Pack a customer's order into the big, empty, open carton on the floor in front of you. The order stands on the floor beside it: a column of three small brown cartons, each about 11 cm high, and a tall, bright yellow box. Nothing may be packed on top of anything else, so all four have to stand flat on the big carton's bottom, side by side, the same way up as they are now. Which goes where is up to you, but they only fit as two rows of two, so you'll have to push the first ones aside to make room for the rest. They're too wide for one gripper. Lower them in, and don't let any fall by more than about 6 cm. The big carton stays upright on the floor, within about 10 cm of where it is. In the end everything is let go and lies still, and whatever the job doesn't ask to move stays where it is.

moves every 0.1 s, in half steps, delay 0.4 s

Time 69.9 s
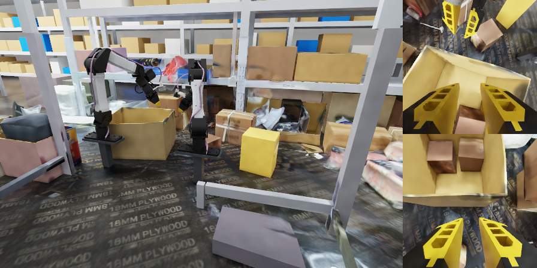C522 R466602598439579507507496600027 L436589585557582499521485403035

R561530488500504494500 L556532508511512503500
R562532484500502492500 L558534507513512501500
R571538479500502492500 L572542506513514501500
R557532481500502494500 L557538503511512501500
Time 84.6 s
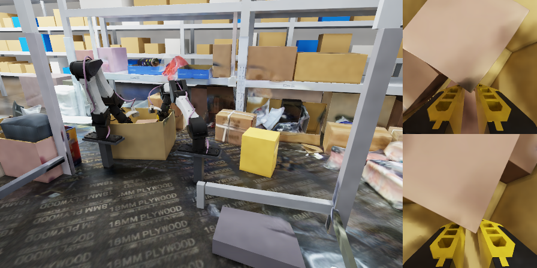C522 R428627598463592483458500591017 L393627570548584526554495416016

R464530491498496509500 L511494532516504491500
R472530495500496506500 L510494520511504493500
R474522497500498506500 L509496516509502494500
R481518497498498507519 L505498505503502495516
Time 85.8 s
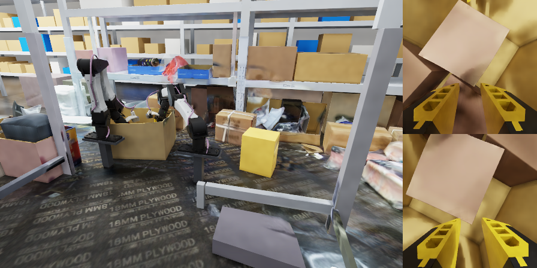C522 R424634598463592484456498590035 L392633571546585526554497416036

R508526506 L499506488
R507526504 L499506490
R507526504 L500504494
R507526504 L499504496
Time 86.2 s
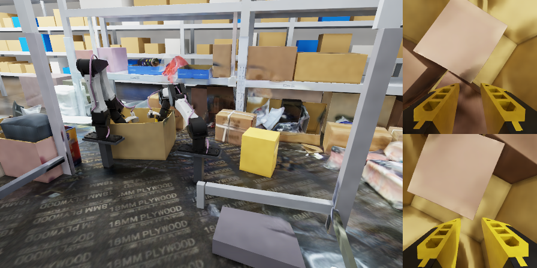C522 R426634599464592484458499591035 L391633569545586524554495416036

R507526504 L499504496
R505524505 L501504496
R504514507 L501504496
R500502508 L501504496
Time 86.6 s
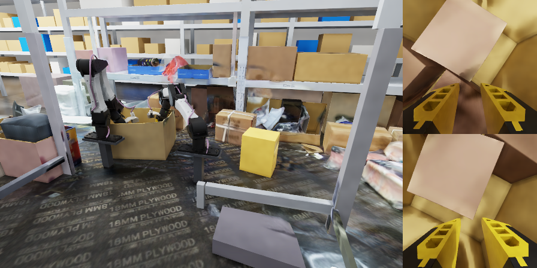C522 R426634599464592484458500591035 L391634568545586524554495416036

R496492509
R495490505
R497492503
hold
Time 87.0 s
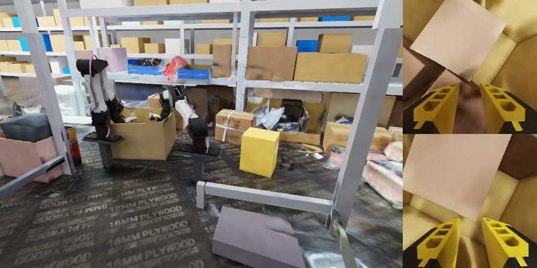C522 R427638599465592482459502591035 L391634568545586523554494416036

R499496498
R499496498
R499498498
R499496498
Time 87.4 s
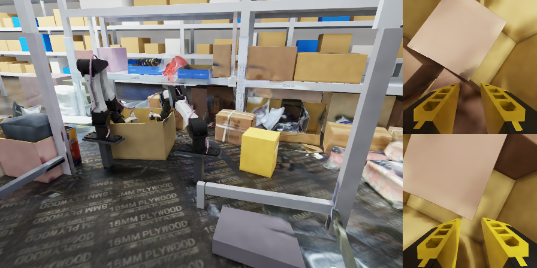C522 R427638600465592484459500591035 L391634567545587523555494416036

R499498498
hold
R499498498
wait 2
R499468490497502497500 L503498528510504506522
R499440482498504494500 L505498559520508511522
R500422477498506492500 L506496577524508514512
R509396485502510493500 L505500579525504516521
R514382490504514493500 L504506569521502517520
R522390490502514493500 L501512551515498519511
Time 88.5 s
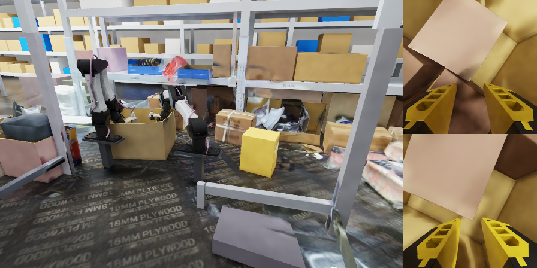C522 R427638599465592483460502591035 L391635568544587523554494416051

R536400486499518490500 L503514541513496517500
R547410483497518488500 L502514539512494515500
R556414479495520489500 L503516536510492514500
R570416483495522489500 L510512539511490510500
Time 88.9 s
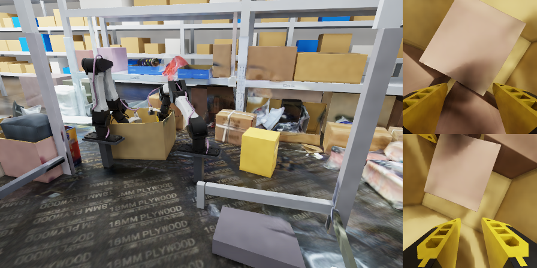C522 R429626597467593484464503593035 L393637575539588527551503414077

R579418485495524489500 L520504542512490505500
R581422487493526489500 L526500545511488501500
R560442486494520491500 L522496544510488499500
R564452483494520491500 L532490549511482493500
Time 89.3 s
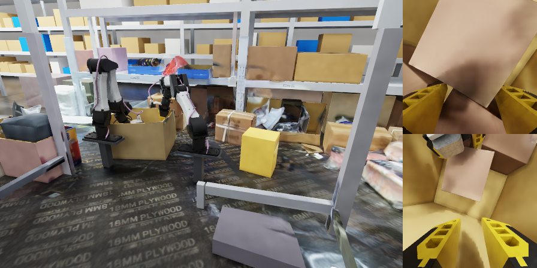C522 R434614595470594485472506596035 L394641576533590527551507414078

R573458478491520490500 L544486557509478485500
R585454475489524490500 L556484562507472480500
R576460482491520490500 L554482562508478477500
R578464483492522492500 L566480569509480473500
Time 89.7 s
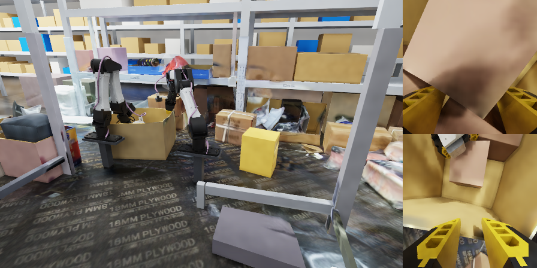C522 R445605595472595486484509598035 L395643577529591528553510416078

R577466479491520490500 L578478576510482468500
R583466472489524490500 L591478585510482466500
R564468477494518491500 L589478584512486466500
R500500500500500500500 L500500500500500500500
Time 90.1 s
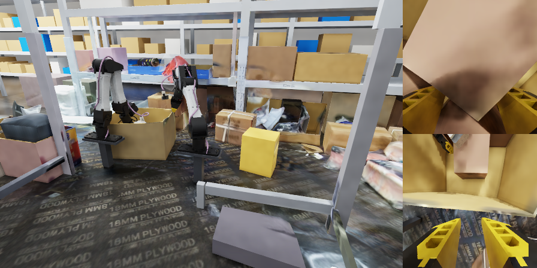C522 R456601593474595485496515599035 L397643578525592531561510421078

R500500500500500500500 L500500500500500500500
R492502500 L494502493
R498504499 L497504495
R500504500 L497504495
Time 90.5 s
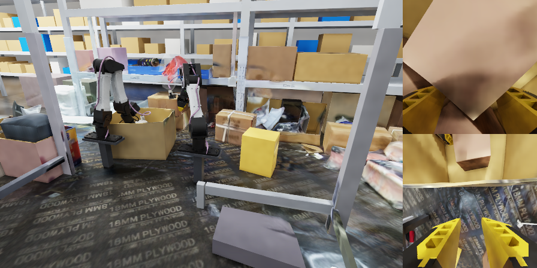C522 R468600591475595482507520598035 L399642579524592532566509425078

R500504500 L496504493
R500504500 L496504493
R528502490495508495500 L490498484495500495482
R557498481489516490500 L485494473492496492482
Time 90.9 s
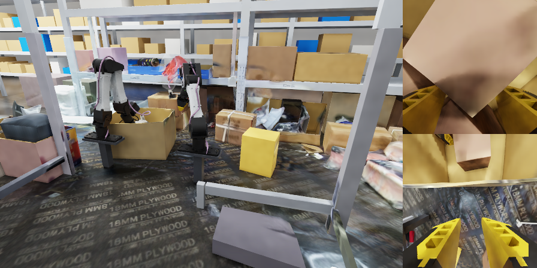C522 R467599591475595483506519598035 L399642579525591533566508426078

R569496478487520489500 L484494465489494489489
R583488478487524489500 L497494474489500490500
R586482475489524489500 L504496493492504492500
R579480471489522490500 L509498502493506496500
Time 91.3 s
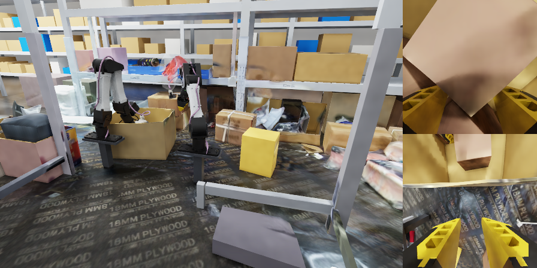C522 R468600590476595482507521598035 L398642580526590534567509426066

R583476470489522490500 L523494515498510494500
R583472470491524490500 L536490528505514495500
R589474468491526490500 L548486541512518491500
R565476470492520492500 L544482542512516491500
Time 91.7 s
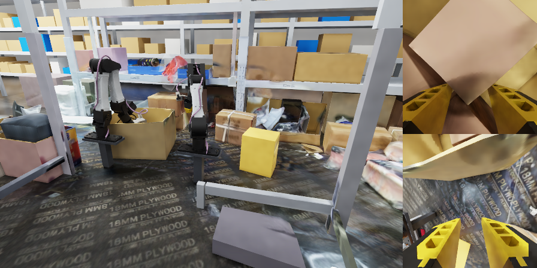C522 R480602588477595477521528594035 L397640580530589535569505427060

R565476470494520493500 L555480552516518490500
R568476469494520493500 L563478564518518489500
R579476464494524491500 L570478575519518487500
R567474472496520493500 L560476569520516489500
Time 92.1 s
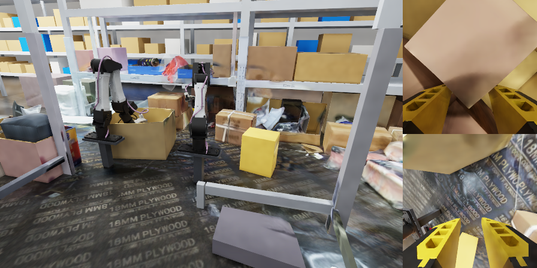C522 R494602585477594476534531589035 L399640581531590532567503426060

R570476469496522493500 L559480565516514490500
R570478467496522493500 L561486565514516492500
R577478463495526491500 L568492567512516493500
R563478471498520492500 L559490557512514493500
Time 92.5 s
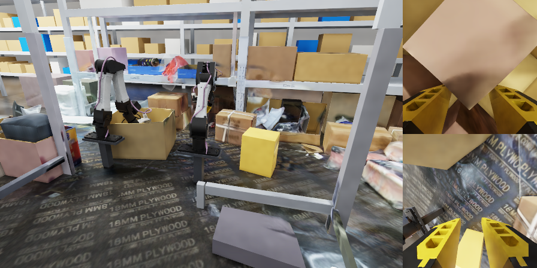C522 R505602582476594475545533583035 L405641586535589531563503422060

R568478474500522492500 L553492542509516494500
R572480475502524491500 L549496530505518495500
R580480473503526489500 L553502529500520494500
R567480478506522490500 L550500524500518494500
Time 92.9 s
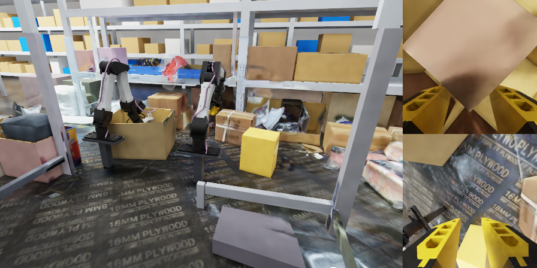C522 R516602579475594476557534575035 L411642592538587531559503419060

R570480475505522488500 L546500510498520494500
R571480471505524488500 L544498501497520495500
R578480467505526488500 L548500495494524493500
R563480473504522491500 L546500494496522493500
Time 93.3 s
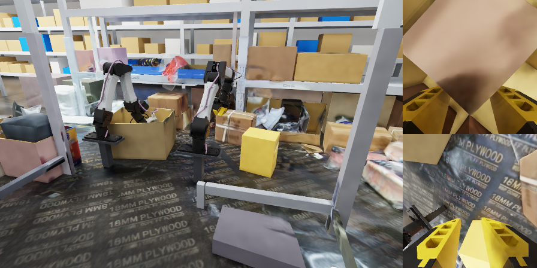C522 R527602575474594479567534566035 L415644596539588528555502416060

R566480470506522490500 L529498501497518497500
R568480467505522488500 L519496507498516499500
R570478467505524488500 L513494511498514501500
R557478472505520488500 L512494513499512498500
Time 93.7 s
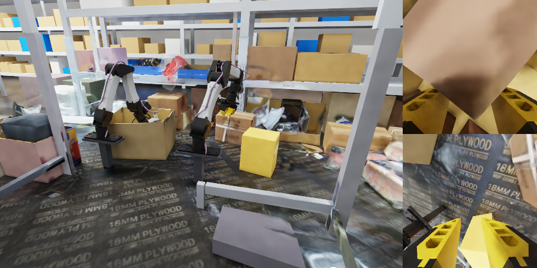C522 R539601570474595483576531556035 L418645596539589524551500414060

R552478476505518488500 L506492513500510500500
R542478480506514490500 L500490515499508502500
R537478482506512490500 L497490513499508504500
R533480483506512490500 L493490514500506506500
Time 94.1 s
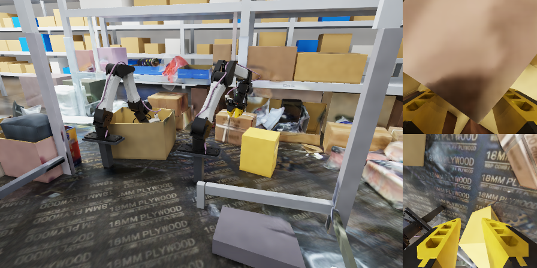C522 R549601565474596487584529546035 L418646596538590520548499413060

R531480484506510490500 L491492513500504506500
R526480487504508491500 L489492513502502506500
R522480490504508493500 L489492511502502506500
R515480494504506493500 L491492513502502506500
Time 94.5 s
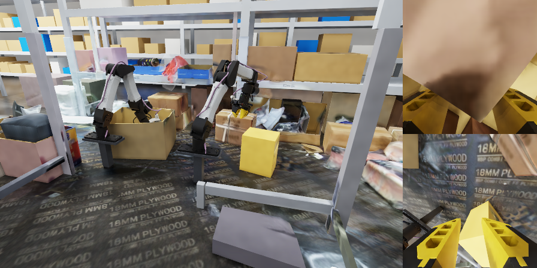C522 R555601562475596490588527539035 L417645596537591517546499411060

R508482500505502495500 L498490509
R499484504503498497500 L505488505502502501500
R494484508504496499500 L507488504
R496484507504496499500 L506488507
